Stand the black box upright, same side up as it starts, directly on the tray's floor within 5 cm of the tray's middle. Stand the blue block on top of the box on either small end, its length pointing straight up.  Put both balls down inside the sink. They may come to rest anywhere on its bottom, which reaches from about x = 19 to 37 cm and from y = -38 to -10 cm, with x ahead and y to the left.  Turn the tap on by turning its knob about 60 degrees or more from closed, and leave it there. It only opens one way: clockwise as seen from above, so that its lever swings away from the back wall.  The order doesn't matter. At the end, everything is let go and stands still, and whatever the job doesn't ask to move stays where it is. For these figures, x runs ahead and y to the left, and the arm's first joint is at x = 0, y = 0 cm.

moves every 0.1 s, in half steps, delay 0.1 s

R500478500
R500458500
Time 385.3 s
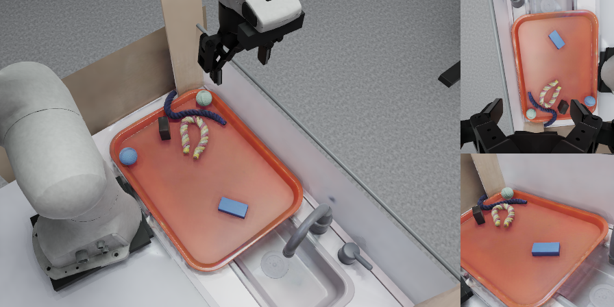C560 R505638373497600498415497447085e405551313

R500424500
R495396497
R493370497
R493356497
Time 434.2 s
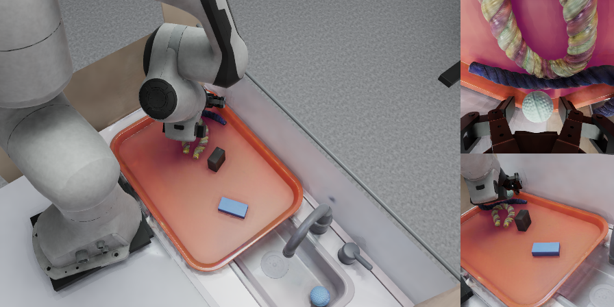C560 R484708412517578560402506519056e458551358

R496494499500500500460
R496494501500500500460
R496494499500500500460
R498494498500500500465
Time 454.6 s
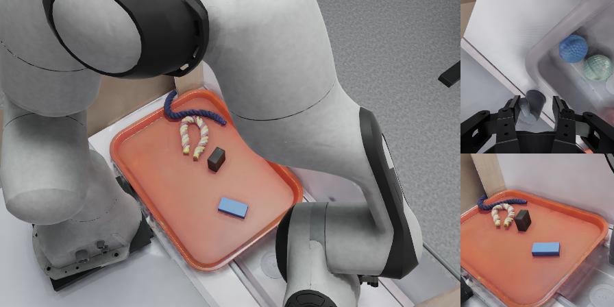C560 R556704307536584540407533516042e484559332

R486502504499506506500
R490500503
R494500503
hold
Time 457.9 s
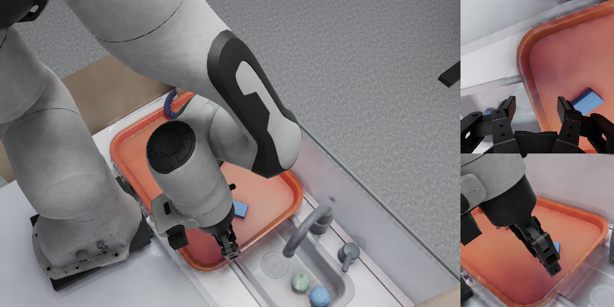C560 R500697320521598496470510595054e450544331

R483494565508552503500
R497494565508552501500
R509492565506552499500
R517492550504538499500
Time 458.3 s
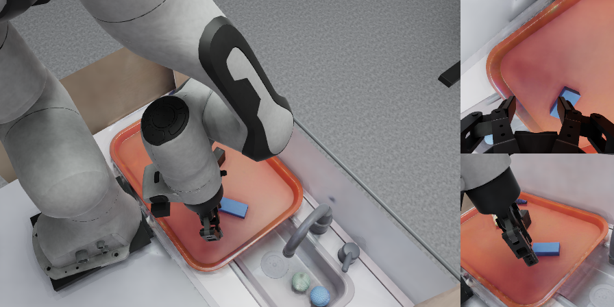C560 R494696330517598495499505600054e449544334

R521496545504532499500
R524498539504530499500
R525502535504530499500
R523504535502526500500
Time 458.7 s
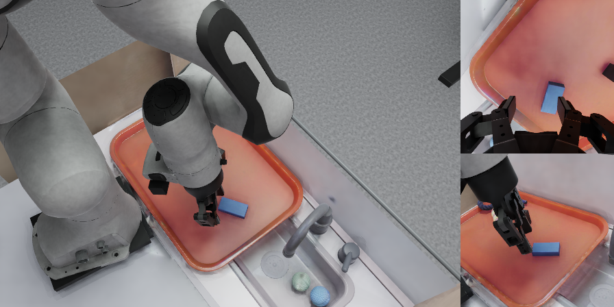C560 R494695334517598496513502599054e449544335

R521506533500522502500
R519508532500520502500
R518510528500516502500
R520510527500516502500
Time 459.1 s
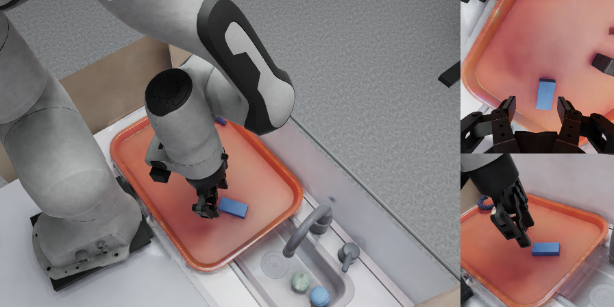C560 R495694338518598496524500597054e449544336

R518510528501516504500
R518510524499512504500
R519510517498508502500
R518512514
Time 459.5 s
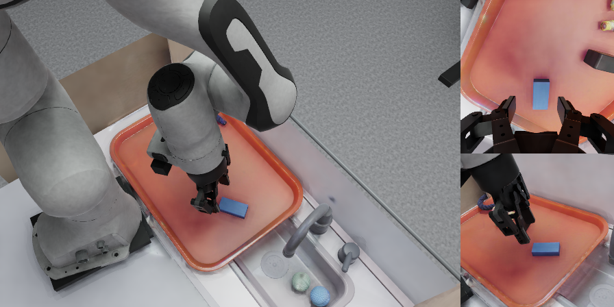C560 R495694340517598496531499595054e449544337

R516512512
R516512512
R518512510
R515512508
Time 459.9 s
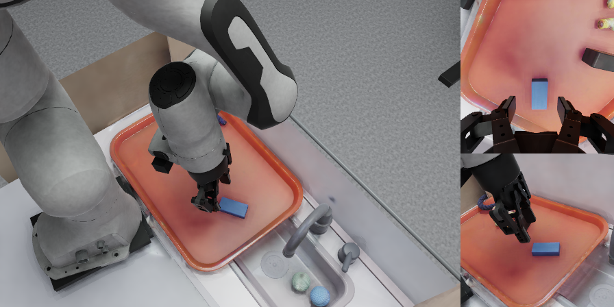C560 R496694341517598496532498595054e450544338

R511510505
R506508499
R502504498
hold
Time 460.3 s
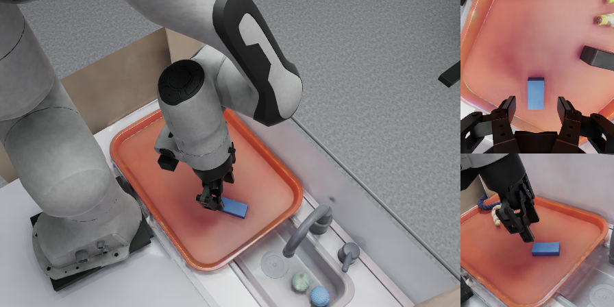C560 R497696342516599494532500595054e453545340

R502496498
R502494498
R502494500
R502494500
R500494500
R500494500
R500494500
R500494500
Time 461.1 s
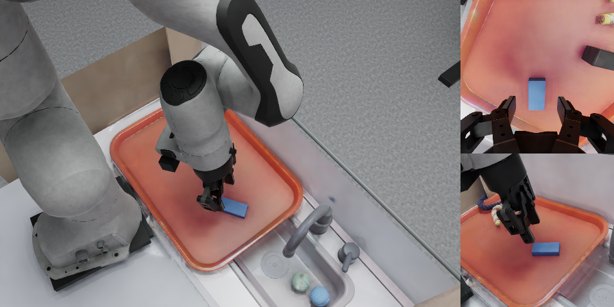C560 R498696342516599494532501595054e454546341

R500494498
R498496498
R495498497
R493500497
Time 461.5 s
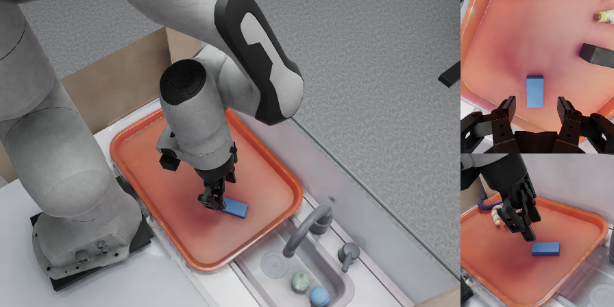C560 R498695342517598495532500595054e453545340

R493502497
R495502497
hold
hold
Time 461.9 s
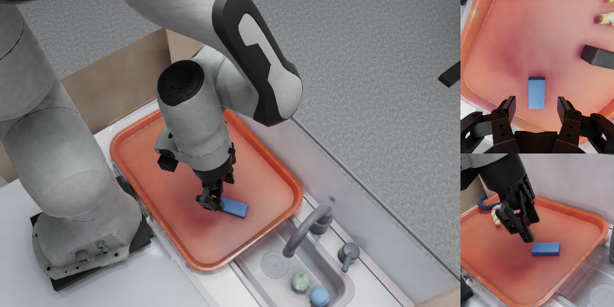C560 R497695341517598494533500595054e453545340

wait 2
R506522499
R508538499
R506544501
R497554507
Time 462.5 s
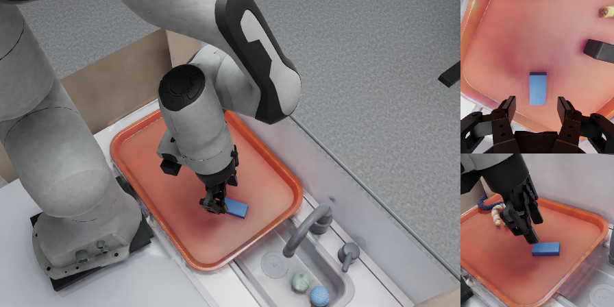C560 R500697340519598496532498595054e454546341

R491556507497500507500
R494554503495500507500
R498546498495500505500
R504540497494502503500
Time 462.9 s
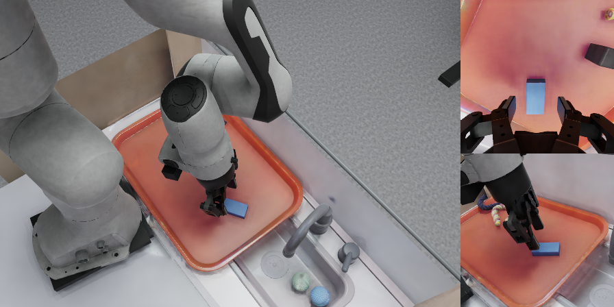C560 R498702341517599497530498595054e456547345

R510536497494504501500
R512532498494504501500
R514530500494504501500
R516528502494504499500
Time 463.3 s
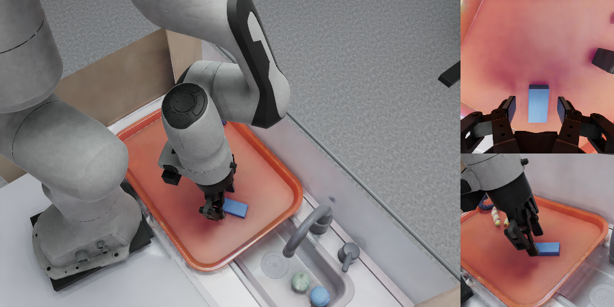C560 R498705340516599497530498595054e458548349

R516526502494504499500
R514526502494504499500
R514522502494502499500
R514518500494502499500e524520537
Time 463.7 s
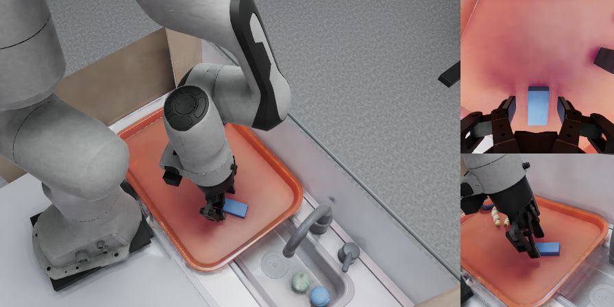C560 R498706341516599497531498595054e459549352

R514516500
R516514500
R516514498
R514514496
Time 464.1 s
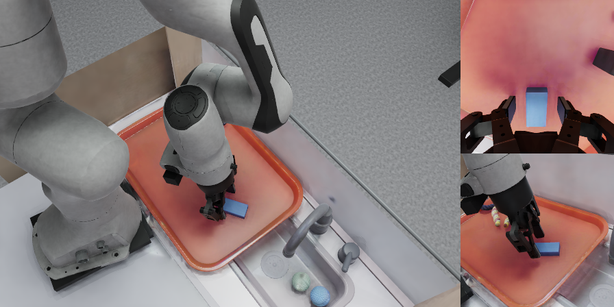C560 R499707341517599496532498595054e461550354

R507512493
R501510494
R497506496
hold
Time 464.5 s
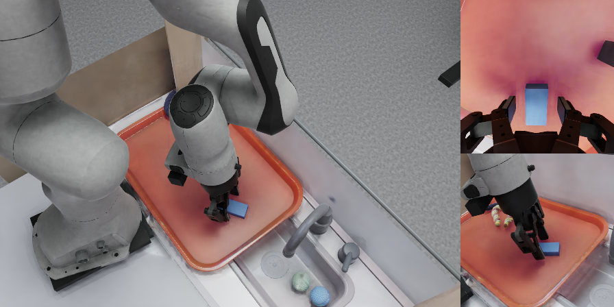C560 R500708340517598493532501595054e462552356

R497498505
R499496504
R499494504
R499494504
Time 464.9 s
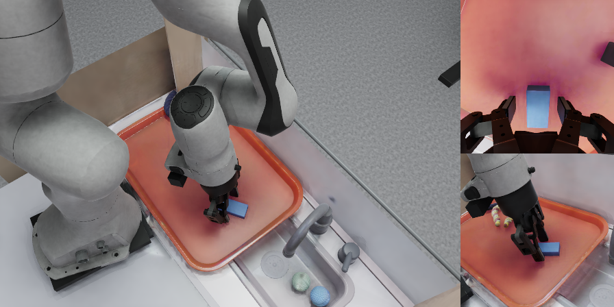C560 R500709340516598493532502595054e463552358

R499494504
R499494504
R499494504
R499494504
R499496504
R496496503
R496498499
R493500497
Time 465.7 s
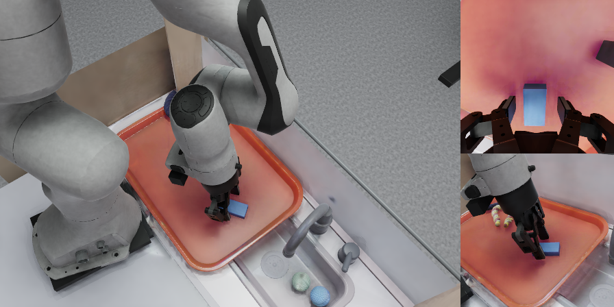C560 R501708341517598494532500595054e462552357

R493500495
R493500495
R497500496
hold
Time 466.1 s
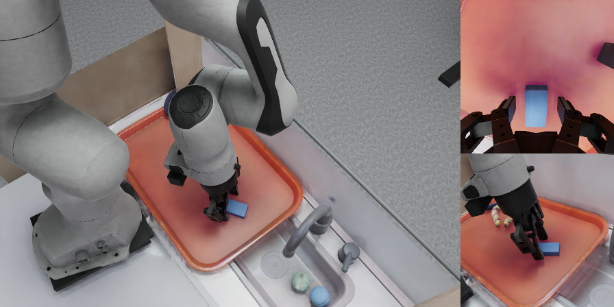C560 R500709341516598494532500595054e462552356

hold
hold
R502500500500500500460
R502500500500500500460
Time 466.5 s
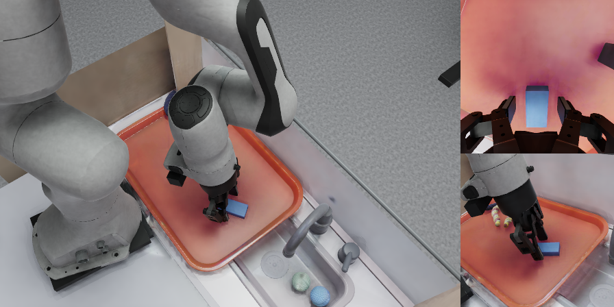C560 R500709341516598494532500595053e462552356

R502500500500500500460
R500500502500500500463
R500500502500500500473
R500500500500500500473
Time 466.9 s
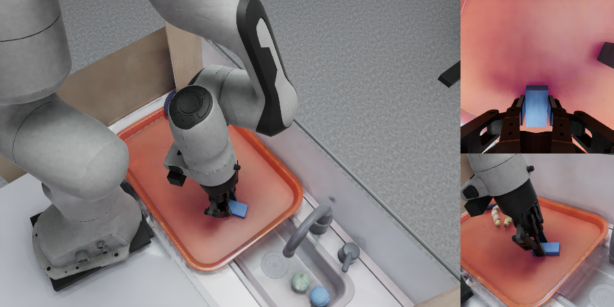C560 R500708341517598494532500595027e462551355

R500500500500500500473
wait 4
R500482500
R498466500
R496440501
R494422503
R495418505
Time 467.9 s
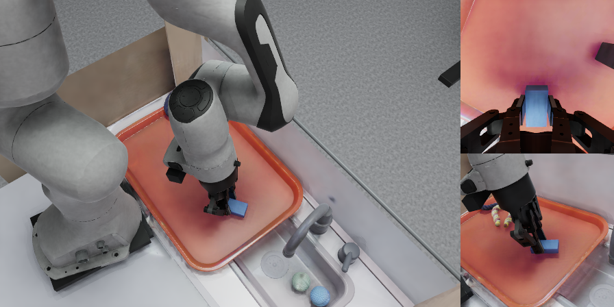C560 R499705340516598492532502595027e460550352

R493420505
R495444505
R495468507
R491490505
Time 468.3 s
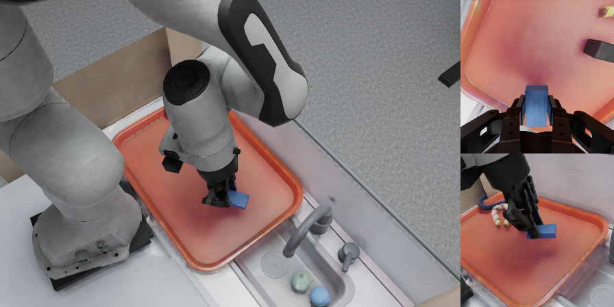C560 R500693341518598494531500595027e453545339

R488502504
R488506500
R490504501
R494504501
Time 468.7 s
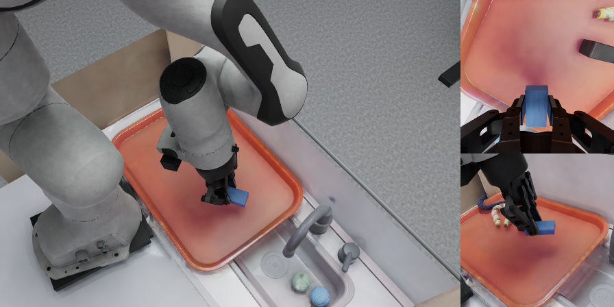C560 R499693341517598495532499595027e452545337

R496504499
hold
hold
hold
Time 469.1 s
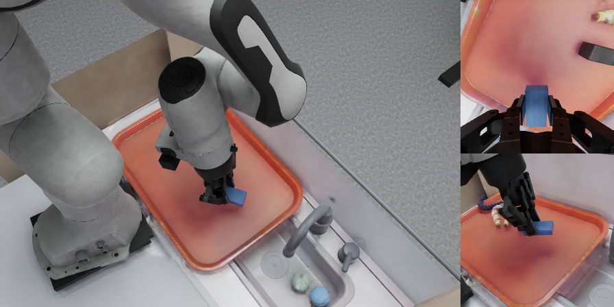C560 R498693341517598495532499595027e452545337

hold
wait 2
R506502501e505502503
R514502502504502497490e504500501
R529504502507506493490e504500497
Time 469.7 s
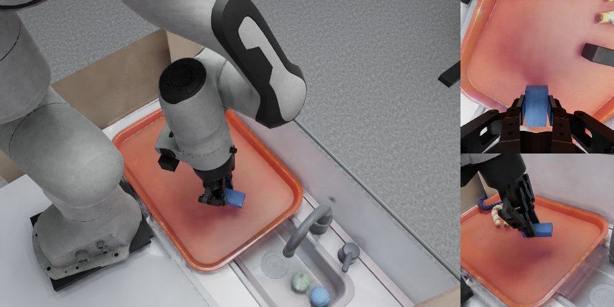C560 R498694341516599494532500595027e452545338

R547506501512512486490e503500495
R563510501519516481490e503500493
R575512499525522478490e503500492
R580512496531526477490e502500488
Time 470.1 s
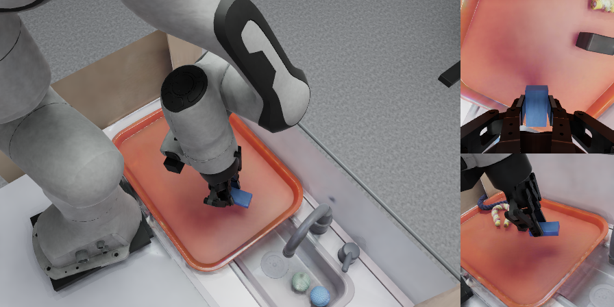C560 R504695342522598500537491592027e453545337

R584510496537530478490e502500486
R581508502544532480490e500500484
R572506512550532483490e499498480
R564502521557530488490e497498478
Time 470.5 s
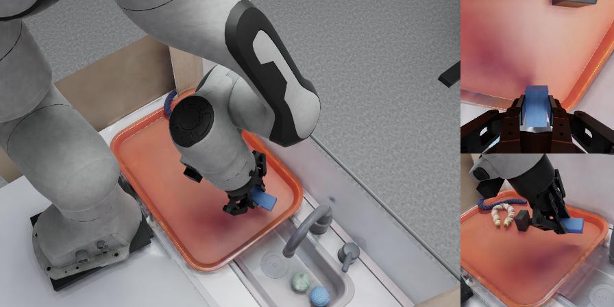C560 R517696341534593514548470582027e454545335

R554498524564530493490e495498477
R543490532568530498490e492498475
R528484540572528506490e490498475
R513478547575526513490e488498475
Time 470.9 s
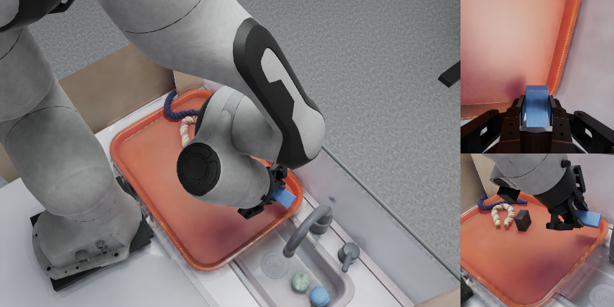C560 R525696344541585533556448564027e454545333

R496470555578522521490e486498476
R479464562579520529490e487498478
R463456564578516537490e485498478
R447450564575512544490e483496478
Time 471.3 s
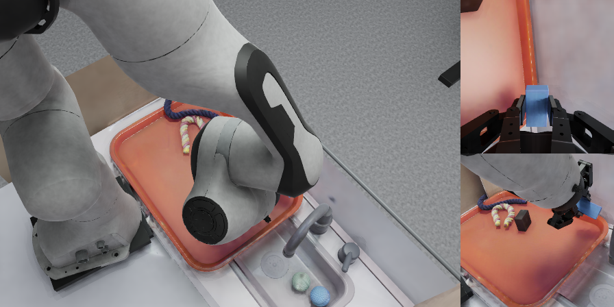C560 R526692351539569561569434530027e454545329

R434444562574508550490e481496479
R422438560571504554490e479496481
R413434555567500559490e479496481
R406430550561498560490e477496483
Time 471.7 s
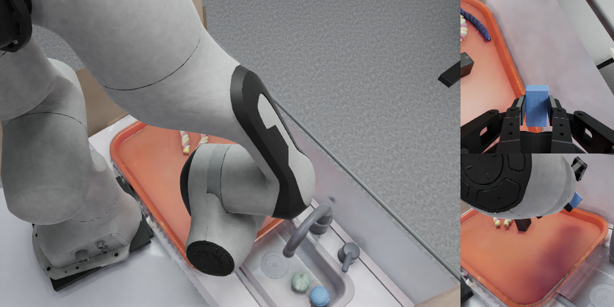C560 R517685359527551581585447505027e454545326

R403428544557496560490e478496485
R401428539551492559490e476496487
R404430532547490558490e476496487
R409434527540490555490e476496489
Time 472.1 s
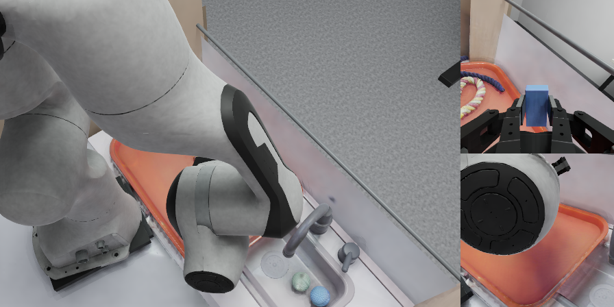C560 R505676364514533593596472495027e453545324

R416438522533488550490e477496493
R426446517526488543490e477496495
R437454513521490533490e477496497
R451464509516492524490e480496499
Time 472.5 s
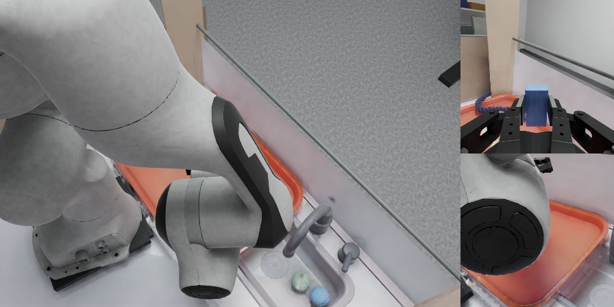C560 R498670366506522597599491496027e452545323

R463474509509492517490e480496499
R471480508506492513490
R473484508503492510490
R475484508503492510490
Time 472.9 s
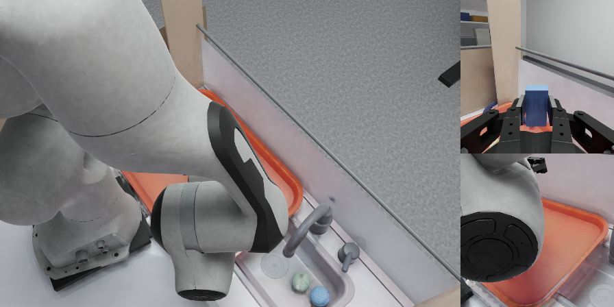C560 R495668366505519598600496495027e452545322

R475484508503492508490
R480486505503494506490
R488488504
R494490501
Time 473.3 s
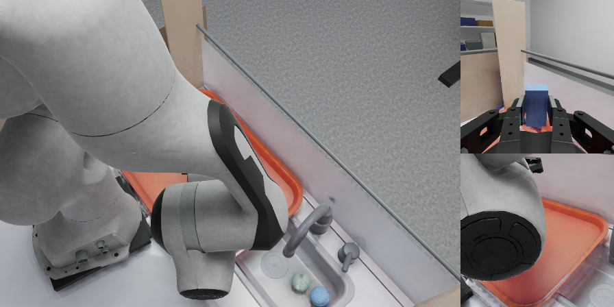C560 R493667367501517599600500499027e452545322

R498492500
R500494500
hold
hold
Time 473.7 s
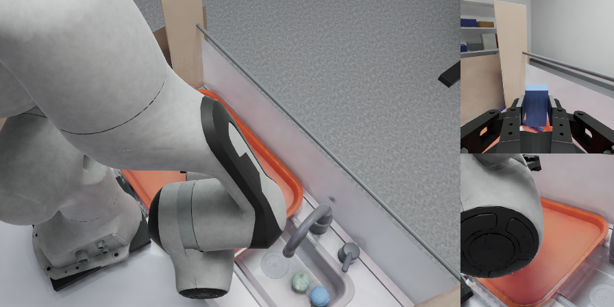C560 R492666367501517599600500499027e450545323

hold
R500504500
R500506500
R500506500
R500504498
R500504498
R500504498
R500526498
R500548498
R500578498
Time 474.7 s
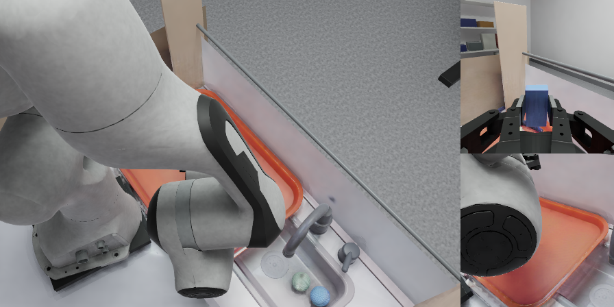C560 R492666367501517599600500499027e450545323

R504596499
R510590501
R514590500
R516582500
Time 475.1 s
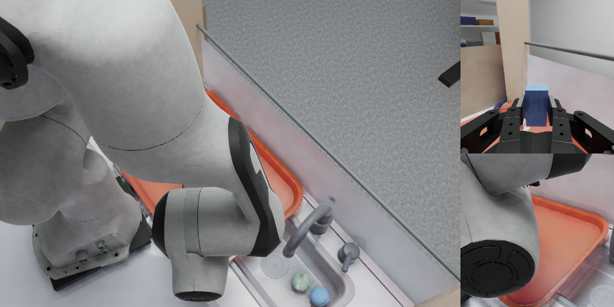C560 R490675367501517598600501499027e462548321

R518572499
R518562499
R518554501
R518546501
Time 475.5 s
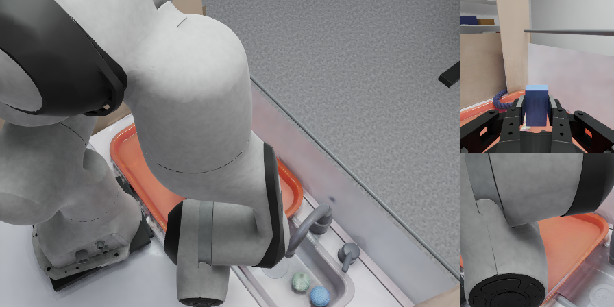C560 R490683367500517599600502499027e475554320

R518542501
R516540502
R517534504
R517532504
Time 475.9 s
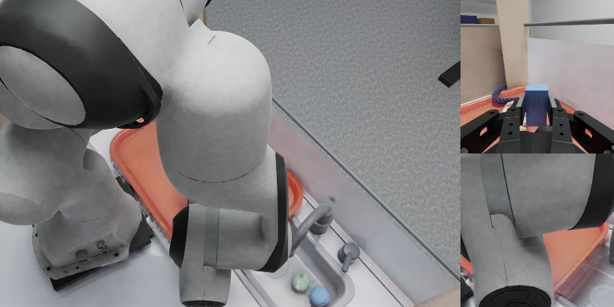C560 R490687367500517599600503500027e480557319

R515532504
R514530502
R514528502
R516526502
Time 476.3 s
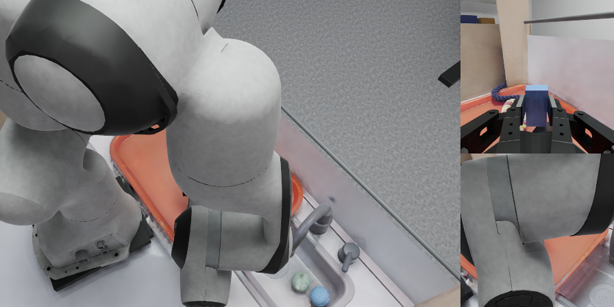C560 R490689367500517599600503500027e483559319

R516524502
R517522504499502494490
R517522504499502494490
R515520504499502494490
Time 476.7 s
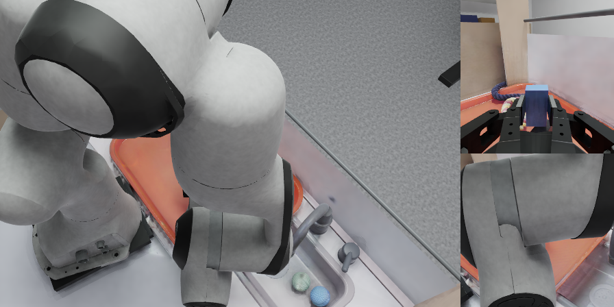C560 R490689367500517599600503500027e484560319

R514520502499502494490
R510518503
R507516503
R502510502
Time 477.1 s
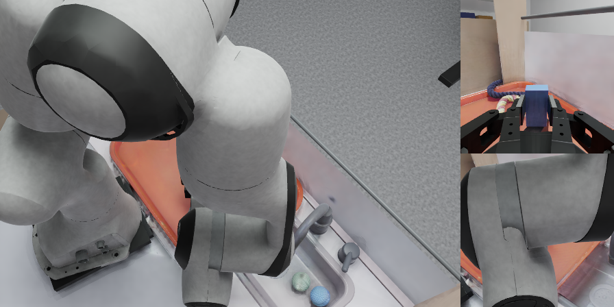C560 R492691367501517599600500499027e485561319

R500504502
R500504500
R500504500
R500504498
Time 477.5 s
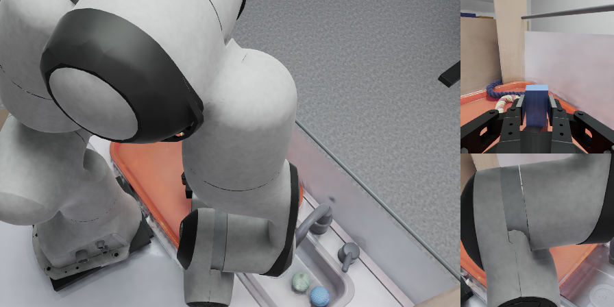C560 R492691368501517599600500499027e487562320

R500504498
R500504498
R500504498
R500504498
R500504498
R500504498
R500504498498500500533
R500504498498500500533
R500504498498500500533
R498498500502500500525
